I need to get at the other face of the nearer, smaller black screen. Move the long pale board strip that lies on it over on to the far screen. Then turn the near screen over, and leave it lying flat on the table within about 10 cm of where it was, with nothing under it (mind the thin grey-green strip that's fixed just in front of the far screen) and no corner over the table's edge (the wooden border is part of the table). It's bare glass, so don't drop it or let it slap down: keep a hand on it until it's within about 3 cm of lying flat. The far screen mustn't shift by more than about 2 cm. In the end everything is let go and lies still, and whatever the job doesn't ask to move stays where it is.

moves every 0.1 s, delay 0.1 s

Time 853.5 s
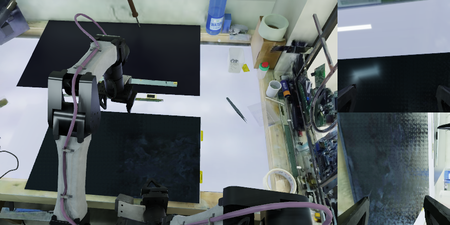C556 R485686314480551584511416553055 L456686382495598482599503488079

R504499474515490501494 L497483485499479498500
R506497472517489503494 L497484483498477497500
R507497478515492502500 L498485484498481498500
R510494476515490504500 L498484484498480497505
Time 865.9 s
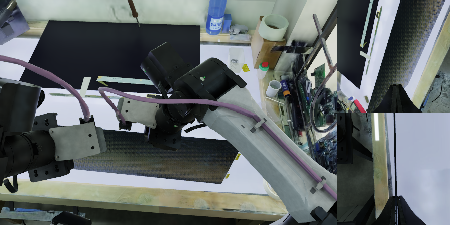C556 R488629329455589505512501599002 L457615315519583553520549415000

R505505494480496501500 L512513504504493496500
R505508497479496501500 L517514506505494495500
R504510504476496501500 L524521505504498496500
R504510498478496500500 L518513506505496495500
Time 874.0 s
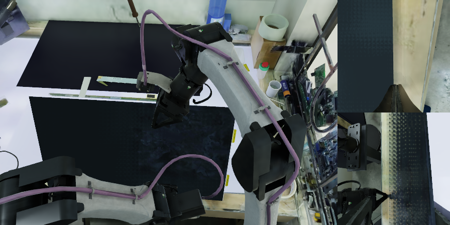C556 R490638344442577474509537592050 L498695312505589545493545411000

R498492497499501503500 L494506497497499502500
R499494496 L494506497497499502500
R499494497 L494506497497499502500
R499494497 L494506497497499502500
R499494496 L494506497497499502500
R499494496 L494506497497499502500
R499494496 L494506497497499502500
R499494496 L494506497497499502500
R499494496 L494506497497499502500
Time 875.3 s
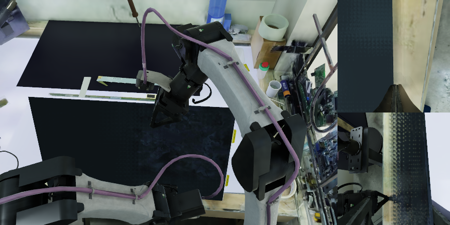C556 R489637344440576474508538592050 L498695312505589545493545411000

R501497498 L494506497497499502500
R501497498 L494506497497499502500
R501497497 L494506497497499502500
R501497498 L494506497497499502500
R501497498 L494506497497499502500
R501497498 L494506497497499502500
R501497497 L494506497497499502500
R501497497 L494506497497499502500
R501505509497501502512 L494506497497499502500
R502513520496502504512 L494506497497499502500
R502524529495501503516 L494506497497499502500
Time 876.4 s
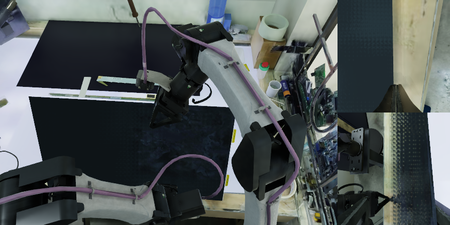C556 R489637345438574474508540591061 L498695312505589545493545411000

R502534534496500501510 L494506497497499502500
R501528525498499500505 L494506497497499502500
R501528521498498499508 L494506497497499502500
R501529521498498499508 L494506497497499502500
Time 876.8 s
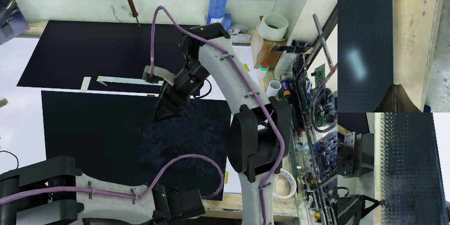C556 R491646355435571472510544589075 L498695312505589545493545411000

R501527520499498499505 L494506497497499502500
R501532521497498499507 L494506497497499502500
R502535520496498499506 L494506497497499502500
R502531517496498499500 L494506497497499502500
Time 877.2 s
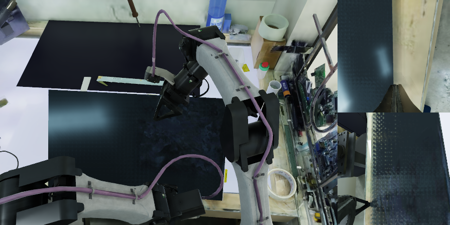C556 R491655363435570470509546588085 L498695312505589545493545411000

R502534515496498499500 L494506497497499502500
R502535513496498499500 L494506497497499502500
R503533512497498499500 L494506497497499502500
R502538511496498499500 L494506497497499502500
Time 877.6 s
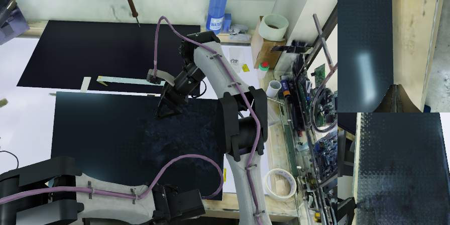C556 R491665369435569468509548587085 L498695312505589545493545411000

R502541510496498499500 L494506497497499502500
R502535507497498499500 L494506497497499502500
R502534505497498499500 L494506497497499502500
R502531503497498499500 L494506496497499502500
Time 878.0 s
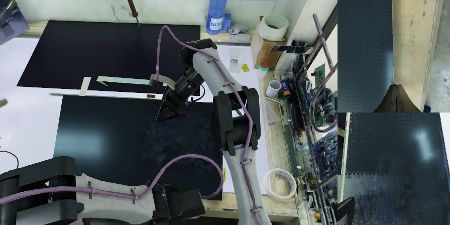C556 R492675372435568467509550586086 L498695312506589545493545411000

R501529502497498498500 L494506496497499502500
R501529502497498498500 L494506497497499502500
R501526500498498498500 L493506497497499502500
R501523500 L493506497497499502500
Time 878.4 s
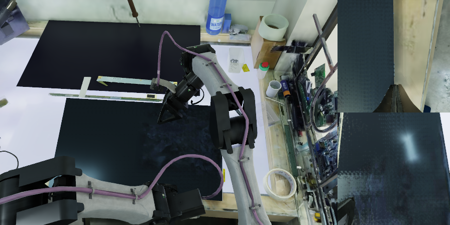C556 R492682374435567465509552585086 L498695312506589545493545411000

R501520499 L494506497497499502500
R501519499 L493506496497499503500
R501521500 L493506497497499502500
R501523500 L493506497497499502500
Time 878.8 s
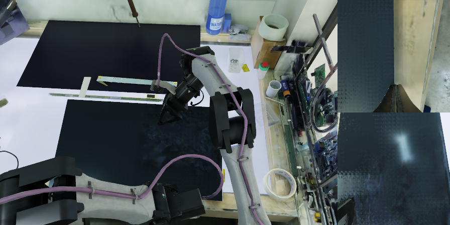C556 R492683374435567465509552585086 L498695312506589545493545411000

R501523500 L493506497497499502500
R501521500 L493506497497499502500
R501518500 L493506496497499503500
R501515499 L493506496497499503500
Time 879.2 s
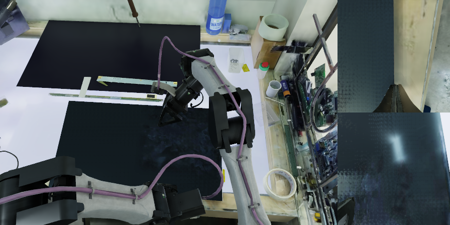C556 R492686374435567465509553585086 L498695312506589545493545411000

R501513499 L493506497497499502500
R501512498 L494506497497499502500
R501511498 L494506497497499502500
R501511499 L493506497497499503500
R501512499 L493506496497499503500
R501511498 L493506497497499502500
R501511499 L494506497497499502500
R501511499 L493506497497499502500
R501512498 L493506497497499503500
R501511498 L493506496497499503500
R501511499 L493506496497499503500
R501515502 L494505497497499502500
R501519505 L494504497497499502500
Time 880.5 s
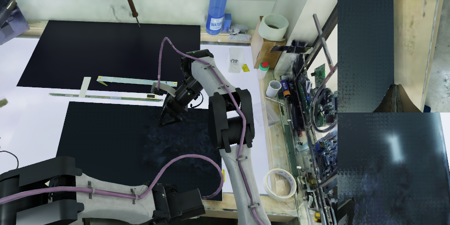C556 R492687375435567465509553584086 L498695312506589545493545411000

R501518508502498499500 L494504497497499502500
R501514511505498499500 L494504496497499502500
R503510515507498499500 L494504497497499502500
R504510518509498499500 L495504497497500502500
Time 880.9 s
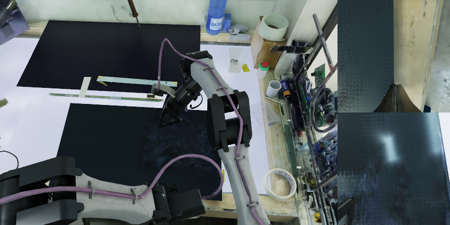C556 R492689376435567464509553584086 L498695312506589545493545411000

R505510520510498498500 L495504497497500502500
R507509519510498498500 L495504497497499502500
R509507521510498498500 L495502497497499502500
R511507520510498497500 L495500497497499502500
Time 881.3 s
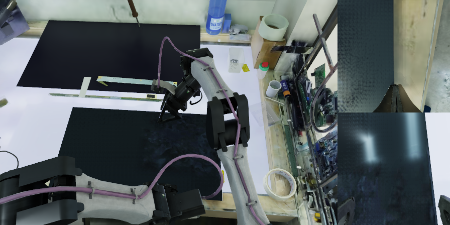C556 R492687381434569470508546588086 L498695312506589545493545411000

R516505516510499496500 L495494496497499502500
R522503507508499494500 L495488495497499502500
R527489502510499494500 L495474493498499502510
R527467512521498496500 L497461492499499500510
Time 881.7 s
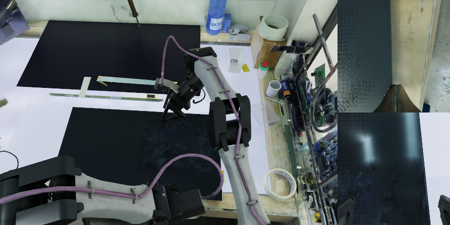C556 R496689379435569467509549587086 L496695311502590543491543410003

R526448508527498498500 L502446493500499498536
R525443501527498498500 L505437494501500497531
R518464503522498497500 L502453495501500498516
R511486514519498497500 L497472496
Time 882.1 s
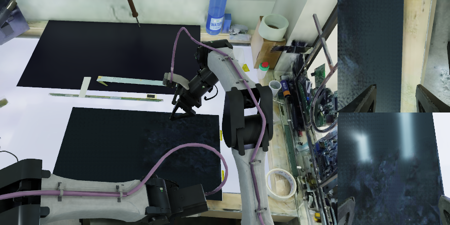C556 R503669374434572477509537592086 L498680310505590542493543410039

R506507519514498496500 L494487497
R506516517510499495500 L498489498
R506514517509499495500 L502489499
R506513516509499495500 L504489500
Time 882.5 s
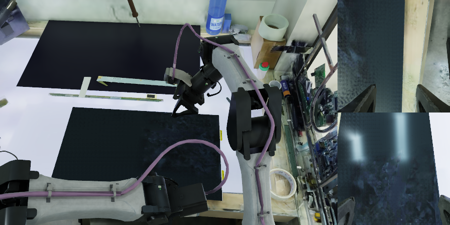C556 R503668375434573480508533594086 L495680309501591542492542409039

R506513516509499495500 L505489500501500497500
R506513516509499495500 L505488500501500497500
R506513516509499495500 L505488500501500497500
R506513516509499496500 L506488500502500497500
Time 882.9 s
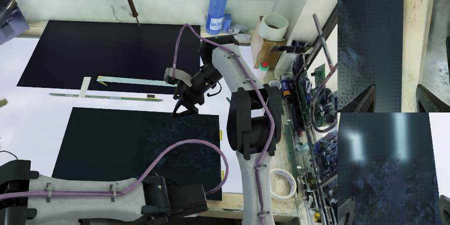C556 R503668375435573480508533594086 L495680309501591541491541409039

R506512516509499496500 L507488501502500496500
R505511515508499496500 L507488501502500496500
R505511513507500497500 L507488501502499496500
R504510513507500497500 L507488501502500496500
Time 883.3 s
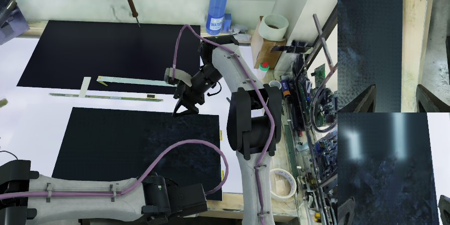C556 R503669375436574481508531595086 L495680309501591541491541409039

R504510513507500497500 L507488501502500496500
R504508513507500497500 L507488501502500496500
R504508513506500497500 L507488501502500496500
R504508512506500497500 L507488501502500496500
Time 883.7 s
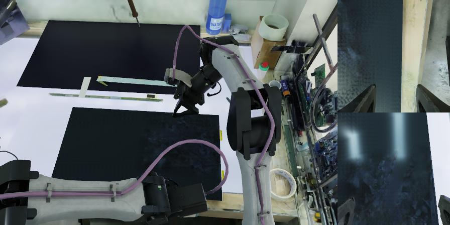C556 R503669376436574481508531595086 L495680309501591541491541409039

R504508512506500497500 L507488501502500496500
R504508512506500497500 L507488501502500496500
R504508512506500497500 L507488501502500496500
R504508512506500497500 L505490501502500497500
R503507511505500498500 L502494501
R503506509504500498500 L500497501
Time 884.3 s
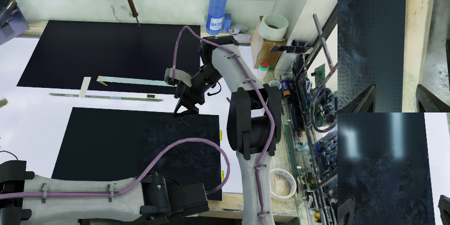C556 R504670377437576483508528596086 L496678308503591542492542409039

R502504506 L500497502
R501504504 L501497502
R500503503 L501497502
R500503503 L501497502
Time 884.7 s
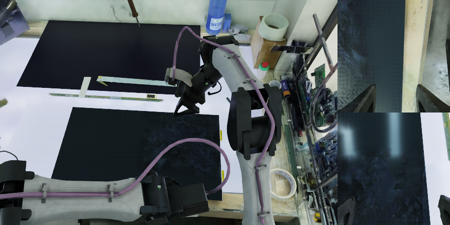C556 R505671378438577485509526596086 L496678308503591542492542409039

R500503502 L501497502
R500502502 L501497502
R500502502 L501497502
R500502502 L501497502
R500502502 L500498501
R500502502
R500502502
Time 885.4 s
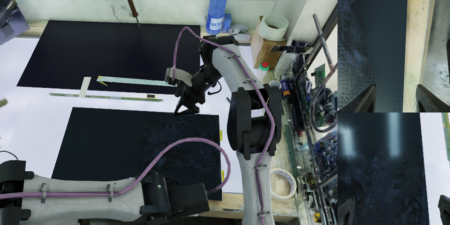C556 R505671378438577485509526596086 L496677309504590543493543410039

R500502502
R500502502
R500502502
R500502502
R499502502
R499502502
R500502501
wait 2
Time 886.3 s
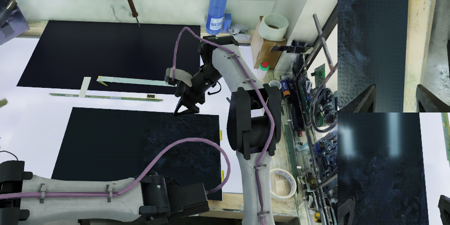C556 R505671378438577485509526596086 L496677309504590543493543410039

hold
hold
hold
